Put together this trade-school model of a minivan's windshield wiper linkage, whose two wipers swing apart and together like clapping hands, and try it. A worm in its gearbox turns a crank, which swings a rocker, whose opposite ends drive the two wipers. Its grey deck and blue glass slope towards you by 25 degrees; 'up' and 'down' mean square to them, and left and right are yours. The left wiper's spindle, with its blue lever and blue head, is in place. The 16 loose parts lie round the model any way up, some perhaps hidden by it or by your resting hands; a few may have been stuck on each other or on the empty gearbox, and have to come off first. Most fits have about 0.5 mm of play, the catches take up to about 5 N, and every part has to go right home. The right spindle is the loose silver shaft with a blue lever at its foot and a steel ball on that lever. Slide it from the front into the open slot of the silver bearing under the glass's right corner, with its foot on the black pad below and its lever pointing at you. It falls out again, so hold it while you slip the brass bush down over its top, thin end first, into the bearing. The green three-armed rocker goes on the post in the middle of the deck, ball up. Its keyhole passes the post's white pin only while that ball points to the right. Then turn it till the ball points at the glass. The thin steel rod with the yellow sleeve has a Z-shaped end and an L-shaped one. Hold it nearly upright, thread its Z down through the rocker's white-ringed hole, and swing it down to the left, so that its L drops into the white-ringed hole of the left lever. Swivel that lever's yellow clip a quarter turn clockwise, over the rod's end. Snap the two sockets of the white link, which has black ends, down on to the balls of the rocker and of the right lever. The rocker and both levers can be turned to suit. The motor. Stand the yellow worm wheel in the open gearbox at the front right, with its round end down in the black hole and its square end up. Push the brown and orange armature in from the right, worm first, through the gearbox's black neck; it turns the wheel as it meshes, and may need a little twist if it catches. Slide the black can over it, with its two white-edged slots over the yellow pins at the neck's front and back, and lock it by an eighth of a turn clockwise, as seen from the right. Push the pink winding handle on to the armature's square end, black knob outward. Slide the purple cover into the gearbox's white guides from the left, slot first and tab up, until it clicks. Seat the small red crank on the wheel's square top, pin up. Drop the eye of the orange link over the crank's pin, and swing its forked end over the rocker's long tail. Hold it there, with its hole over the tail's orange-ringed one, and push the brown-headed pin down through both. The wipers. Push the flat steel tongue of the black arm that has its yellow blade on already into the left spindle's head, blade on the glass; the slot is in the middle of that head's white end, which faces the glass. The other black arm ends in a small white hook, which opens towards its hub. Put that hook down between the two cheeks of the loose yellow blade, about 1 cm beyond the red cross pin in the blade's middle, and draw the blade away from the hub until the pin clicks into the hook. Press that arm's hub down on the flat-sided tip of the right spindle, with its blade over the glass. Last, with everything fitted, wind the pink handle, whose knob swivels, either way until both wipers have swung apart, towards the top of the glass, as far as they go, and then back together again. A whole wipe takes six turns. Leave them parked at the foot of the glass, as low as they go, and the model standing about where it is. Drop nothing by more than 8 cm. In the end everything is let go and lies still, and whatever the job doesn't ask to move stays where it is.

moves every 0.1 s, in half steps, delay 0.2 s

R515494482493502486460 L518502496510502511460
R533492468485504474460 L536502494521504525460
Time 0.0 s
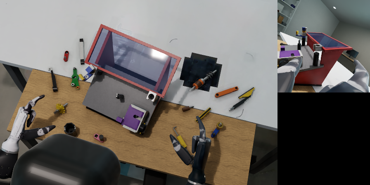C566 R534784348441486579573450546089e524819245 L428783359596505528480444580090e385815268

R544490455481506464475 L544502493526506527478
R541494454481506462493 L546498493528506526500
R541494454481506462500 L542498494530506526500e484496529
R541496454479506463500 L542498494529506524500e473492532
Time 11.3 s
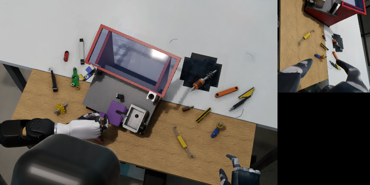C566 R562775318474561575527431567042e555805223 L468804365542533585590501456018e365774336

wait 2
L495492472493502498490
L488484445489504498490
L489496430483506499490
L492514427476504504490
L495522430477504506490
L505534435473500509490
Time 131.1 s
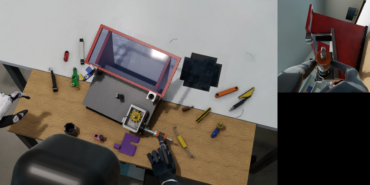C566 R516810350471465589515591540022e542815245 L413775363564568535518442579035e338729304

R485500505
R485500505
R487500506
R487500506
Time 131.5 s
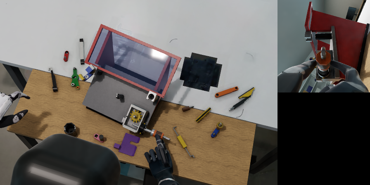C566 R514810351471465589515591540022e540816246 L413775363564568535518442579035e338729304

R487500505
R487500505
R489500506
R487500506
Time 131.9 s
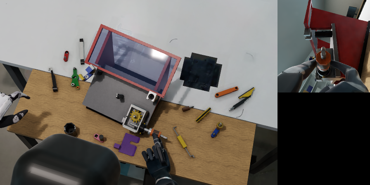C566 R512810352471465589514591540022e539816247 L413775363564568535518442579035e338729304

R493500504
R496500501
hold
hold
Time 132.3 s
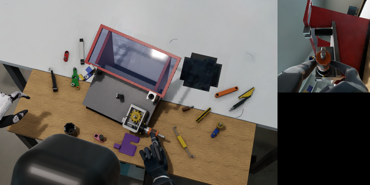C566 R510810352470465589514591540022e537817248 L413775363564568535518442579035e338729304

hold
R497502503
R493502504
R489500506
R489500506
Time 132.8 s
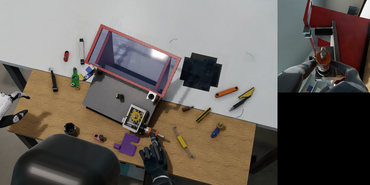C566 R509810353470465589514590540022e537817249 L413775363564568535518442579035e338729304

R489500506
R487500506
R489498504
R487496505501498502490
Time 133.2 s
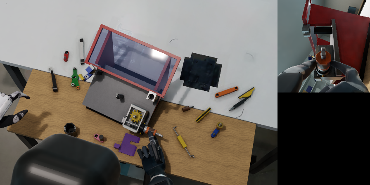C566 R508810353471466589515591540022e536817249 L413775363564568535518442579035e338729304

R487496505
R485496505501496504490
R485496505
R485496505
R485496505
R484496503
R484496503
R485496505
R485496505
R484496503
R485496505
R485496505
R485496505
R484496503
R485496505
R479500505504500505490
R472504503505504509490
R474502505515500499490
